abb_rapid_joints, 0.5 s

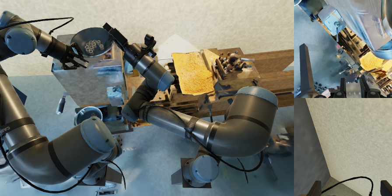R joints -31 -93 -107 42 85 64, 440 131 1511, 57 74 37, 51 3 -86, 88. L joints -53 -80 -81 -125 59 -22, 429 284 1328, 15 -54 -83, 87 -33 37, 23. Camera -93 -41 1917, 49 3 -87, 2 -100 -2
T_ROB_R: MoveAbsJ [-30.7,-92.9,-107.2,41.9,85.2,64.5], vmax, fine, tool0;
T_ROB_R: g_MoveTo 87.6;
T_ROB_L: MoveAbsJ [-53.5,-79.6,-81.2,-124.7,58.8,-22.4], vmax, fine, tool0;
T_ROB_L: g_MoveTo 23.2;

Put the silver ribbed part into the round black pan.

T_ROB_L: MoveAbsJ [-62.6,-67.8,-109.2,-94.9,78.1,-36.0], vmax, fine, tool0;
T_ROB_L: g_MoveTo 0.1;
